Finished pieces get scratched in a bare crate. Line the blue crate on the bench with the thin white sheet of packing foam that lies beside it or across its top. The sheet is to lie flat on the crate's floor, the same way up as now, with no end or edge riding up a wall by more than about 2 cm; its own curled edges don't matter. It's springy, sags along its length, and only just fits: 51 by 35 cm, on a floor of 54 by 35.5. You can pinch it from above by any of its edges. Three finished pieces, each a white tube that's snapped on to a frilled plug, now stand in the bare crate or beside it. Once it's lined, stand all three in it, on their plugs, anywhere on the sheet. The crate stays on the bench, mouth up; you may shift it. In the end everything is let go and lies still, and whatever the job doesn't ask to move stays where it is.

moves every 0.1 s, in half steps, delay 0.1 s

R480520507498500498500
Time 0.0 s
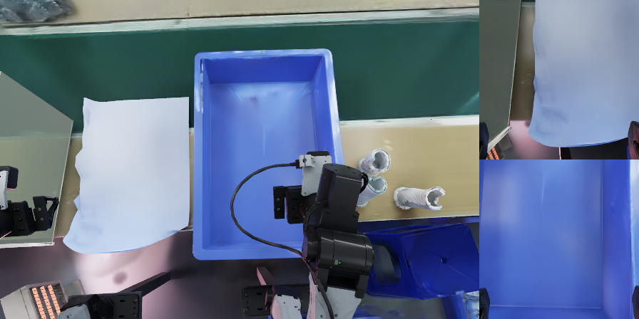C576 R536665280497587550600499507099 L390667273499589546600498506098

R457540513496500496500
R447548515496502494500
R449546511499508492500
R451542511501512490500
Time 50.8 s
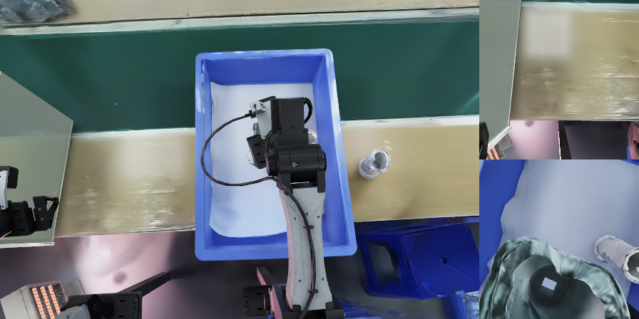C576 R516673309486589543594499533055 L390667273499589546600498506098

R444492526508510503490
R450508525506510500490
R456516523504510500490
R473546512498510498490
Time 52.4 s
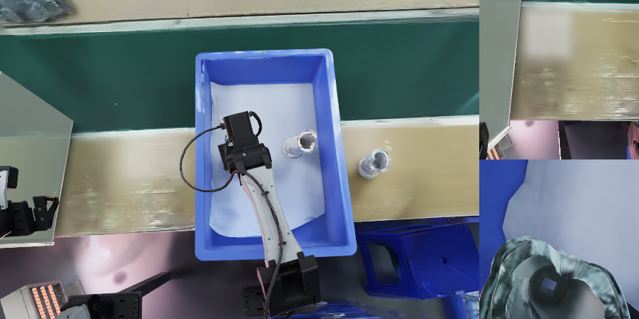C576 R500711314487593535596503529055 L390667273499589546600498506098

R506506504
R506504506
R506506506
R506508504
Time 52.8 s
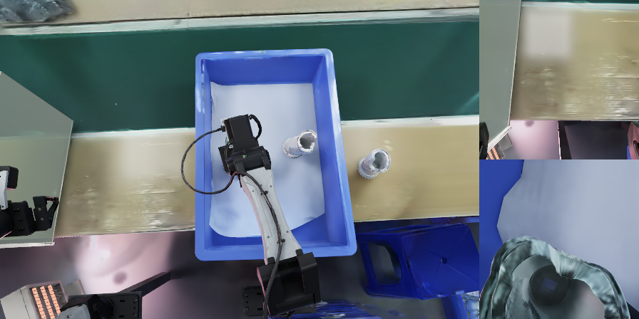C576 R500715313487593535596503529055 L390667273499589546600498506098

R506508506
R506508506502502496490
R506506506
R505500508
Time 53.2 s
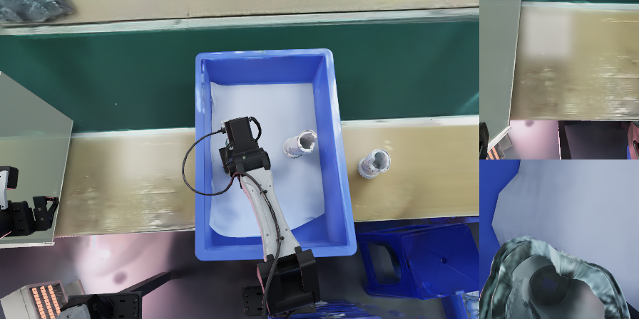C576 R500717313487593534596503529055 L390667273499589546600498506098

R506494506504500496490
R505490508504500496490
R505492508504500496490
R505492508504500496490
R505490508504500496490
R505492508504500496490
R505492508504500496490
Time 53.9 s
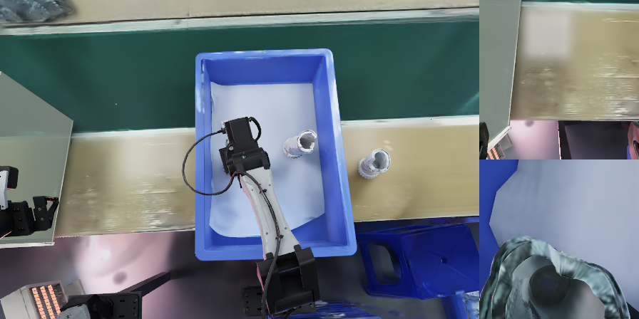C576 R500718313487593534596503529055 L390667273499589546600498506098

R504492506
R504492506
R502492506
R500492506
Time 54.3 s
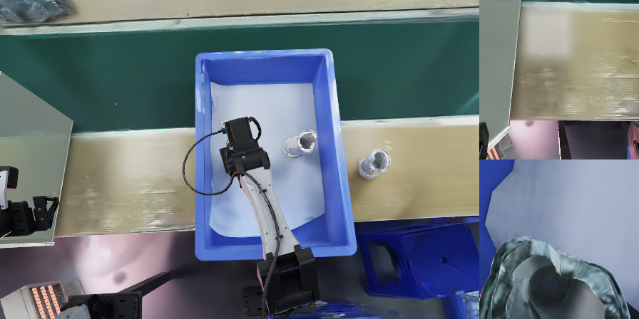C576 R501718314489593535596501529055 L390667273499589546600498506098

R498492504
R498492504
R496492502
R496492502
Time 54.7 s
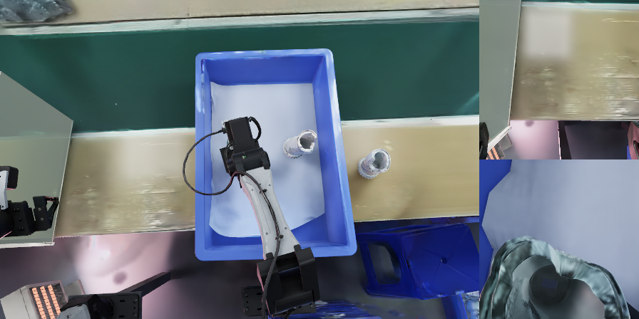C576 R501718314490593535596500529055 L390667273499589546600498506098

R496494502
R496494502
R496496500
R496498500
hold
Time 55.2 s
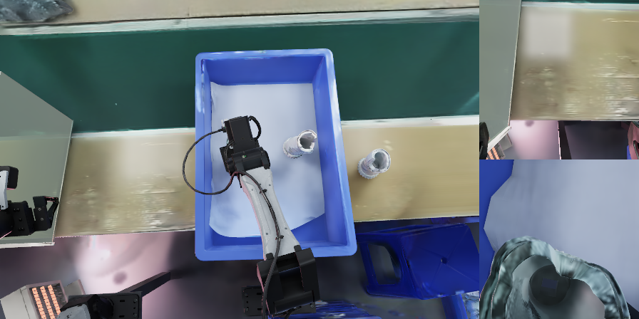C576 R501717315489593536596500529055 L390667273499589546600498506098

hold
R498500498500500502540
R498500498500500500540
R500500498500500500535
R500500498500500500506
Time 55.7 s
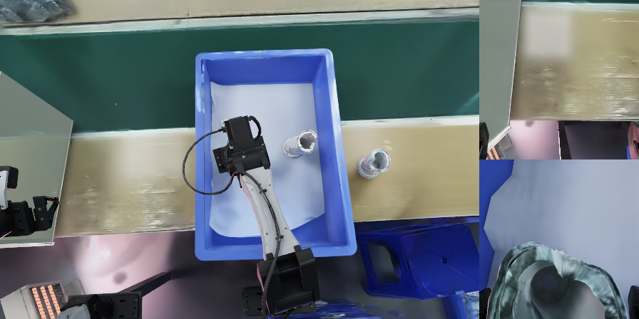C576 R501717315489593536596500529096 L390667273499589546600498506098

hold
hold
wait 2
R503458490
R505416482
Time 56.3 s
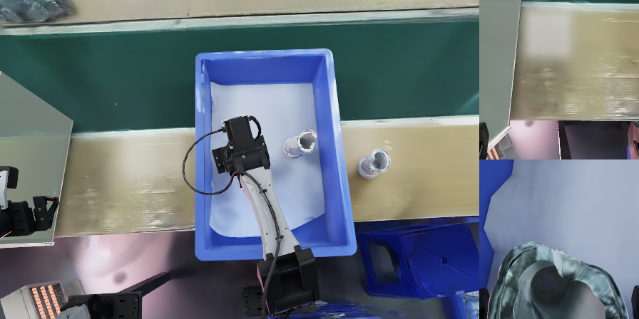C576 R501717314490593535596500529098 L390667273499589546600498506098

R519384481504504502500
R533370488510508503500
R559414490508516503500
R582462495504524502500
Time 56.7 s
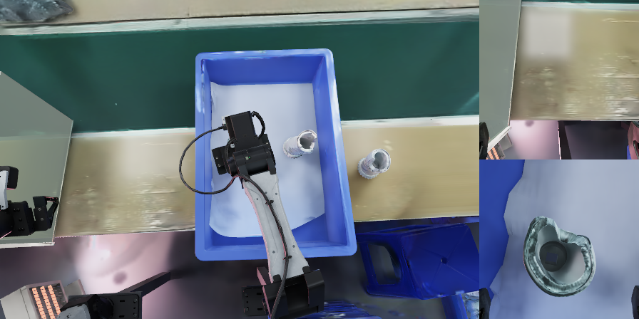C576 R503701311490593536596500528098 L390667273499589546600498506098

R595498492498526500500
R595512486494526500500
R594518480492526499500
R592518478492524499500
